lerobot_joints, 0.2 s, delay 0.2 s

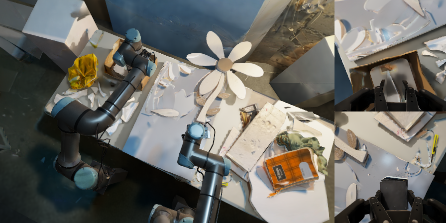R joints 96 -95 110 -104 -90 -112, 425 -123 262, 0 -1 -100, -88 -48 0, 63. L joints 84 -53 63 -100 -90 -73, 752 360 201, -1 1 -100, -93 37 1, 42. Camera 231 -69 1481, 23 10 -97, 42 -91 1
{"right_j1.pos": 95.6, "right_j2.pos": -95.3, "right_j3.pos": 109.8, "right_j4.pos": -104.4, "right_j5.pos": -90.1, "right_j6.pos": -112.4, "right_grip.pos": 72, "left_j1.pos": 84.2, "left_j2.pos": -52.6, "left_j3.pos": 63.1, "left_j4.pos": -100.2, "left_j5.pos": -89.8, "left_j6.pos": -73.4, "left_grip.pos": 47}

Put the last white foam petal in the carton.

{"right_j1.pos": 95.6, "right_j2.pos": -95.3, "right_j3.pos": 109.8, "right_j4.pos": -104.4, "right_j5.pos": -90.1, "right_j6.pos": -112.4, "right_grip.pos": 27, "left_j1.pos": 75.7, "left_j2.pos": -66.6, "left_j3.pos": 82.1, "left_j4.pos": -105.7, "left_j5.pos": -89.8, "left_j6.pos": -25.2, "left_grip.pos": 48}
